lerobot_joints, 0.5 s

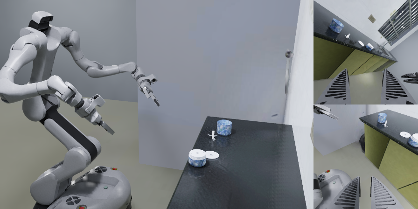R joints -70 -58 3 -110 17 -48 61, 379 -272 131, 38 51 -77, 80 -60 0, 30. L joints 62 25 -17 -86 -27 59 -58, 460 218 143, 59 -74 -31, -42 -61 67, 100. Base. Camera 1103 -1753 874, -28 90 -34, 95 30 0
{"right_j1.pos": -70.1, "right_j2.pos": -58.3, "right_j3.pos": 3.3, "right_j4.pos": -110.3, "right_j5.pos": 17.0, "right_j6.pos": -47.6, "right_j7.pos": 61.3, "right_grip.pos": 25, "left_j1.pos": 61.8, "left_j2.pos": 25.4, "left_j3.pos": -16.7, "left_j4.pos": -85.6, "left_j5.pos": -27.3, "left_j6.pos": 58.6, "left_j7.pos": -57.9, "left_grip.pos": 84, "forward.pos": 0.0, "left.pos": 0.0, "turn_left.pos": 0.0}

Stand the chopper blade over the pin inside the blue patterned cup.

{"right_j1.pos": -70.1, "right_j2.pos": -58.3, "right_j3.pos": 3.3, "right_j4.pos": -110.3, "right_j5.pos": 16.9, "right_j6.pos": -47.6, "right_j7.pos": 61.3, "right_grip.pos": 25, "left_j1.pos": 61.8, "left_j2.pos": 25.4, "left_j3.pos": -16.7, "left_j4.pos": -85.6, "left_j5.pos": -27.3, "left_j6.pos": 58.6, "left_j7.pos": -57.9, "left_grip.pos": 85, "forward.pos": 23.9, "left.pos": 5.0, "turn_left.pos": 0.0}
